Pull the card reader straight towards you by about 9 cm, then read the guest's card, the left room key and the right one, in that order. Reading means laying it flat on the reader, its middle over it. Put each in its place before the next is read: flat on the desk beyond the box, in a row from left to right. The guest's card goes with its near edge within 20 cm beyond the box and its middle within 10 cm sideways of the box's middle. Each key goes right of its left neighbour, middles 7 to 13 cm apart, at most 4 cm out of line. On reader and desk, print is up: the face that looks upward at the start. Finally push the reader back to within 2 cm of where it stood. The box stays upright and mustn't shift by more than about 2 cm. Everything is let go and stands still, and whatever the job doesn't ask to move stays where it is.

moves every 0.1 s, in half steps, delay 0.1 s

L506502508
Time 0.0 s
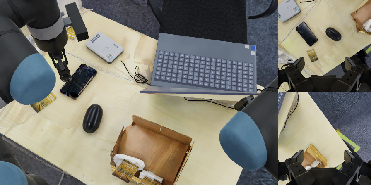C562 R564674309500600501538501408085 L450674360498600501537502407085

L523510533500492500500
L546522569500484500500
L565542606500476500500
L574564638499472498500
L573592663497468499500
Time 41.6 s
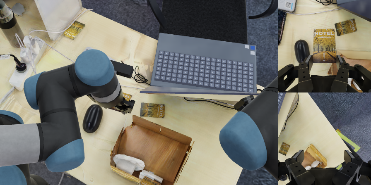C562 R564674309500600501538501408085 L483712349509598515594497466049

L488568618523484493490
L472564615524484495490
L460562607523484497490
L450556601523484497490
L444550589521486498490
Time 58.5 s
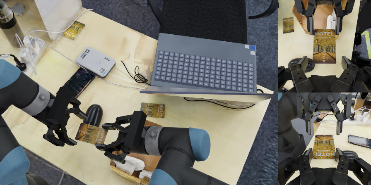C562 R473711326416548525528499596050 L456711329548587487473500404072

L519434457494476514500
L551422432492468520500
L561422425492464520500
L571420418491462522500
L571420418491462522500
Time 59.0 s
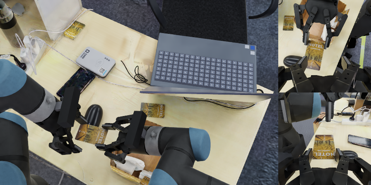C562 R473711326416548525528499596050 L463696318538592491495493400072

L571420418489462523500
L567424419489462523500
L556438434492470520500
L544452449494478514500
L522476473497490508500
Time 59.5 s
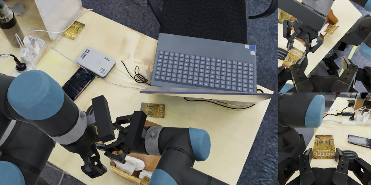C562 R473711326416548525528499596050 L478680301525597493524487404072

L509490487499494503500
hold
hold
hold
hold
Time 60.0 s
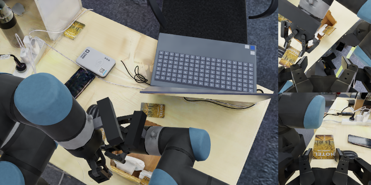C562 R473711326416548525528499596050 L480678299523597493528487405072

R520488499500504500490
R538476496500506500490
R572452493499514498490
R590440488498518496490
R606430487498522496490
R606430487498520496490
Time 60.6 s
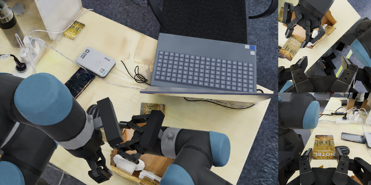C562 R486703324419549532536500593050 L480678299523597493528487405072

R606430489498520496490
R608430488498520496490
R587444490498516496490
R568456493501512497490
R532478497501506497490
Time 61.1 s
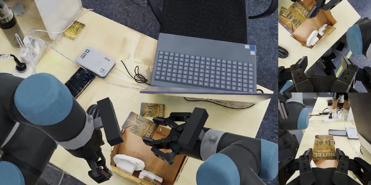C562 R509688321425551542549500587049 L480678299523597493528487405072

R515490499
hold
hold
hold
R520504504
R572516515499506498490
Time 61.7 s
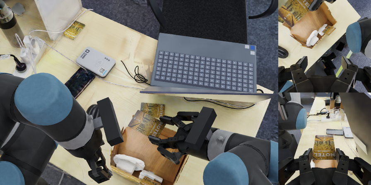C562 R512686321427552544551499586049 L480678299523597493528487405072

R640532524498510496490
R681548521498514496490
R679554509498512496490
R628544501499508498490
R564522497
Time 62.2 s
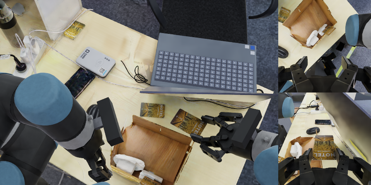C562 R543694324431554549558499582049 L480678299523597493528487405072

R517506498
hold
hold
hold
R503506505
R509522513
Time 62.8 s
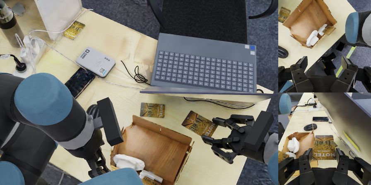C562 R548696324432554549558499581049 L480678299523597493528487405072

R515544526
R519568538
R517588547
R509602554499502503490
R501610555
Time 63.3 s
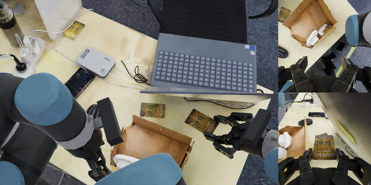C562 R552709332432554550558498581049 L480678299523597493528487405072

R488610553
R481608547497500504490
R472598539
R471586530498500505490
R471564522
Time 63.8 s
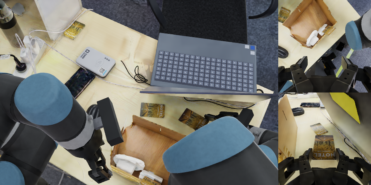C562 R550732343432554550559500581049 L480678299523597493528487405072

R478542513
R487518504
R493506499
R495500498
R496500500
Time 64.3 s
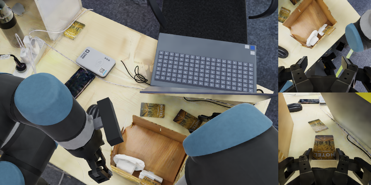C562 R547739345431553550559501581049 L480678299523597493528487405072

R496500500
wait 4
R495510503
R491522504
R491522504
R496514504
